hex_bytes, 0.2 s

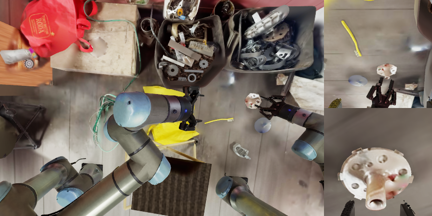R 527 804 -43, -48 82 32, -56 -1 -83, 51. L 125 512 -50, 68 73 -5, 8 0 100, 87. Camera 864, -3 99 -10, 100 3 0

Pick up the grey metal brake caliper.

7B17FB7A17F97FF804000800800800800800800013
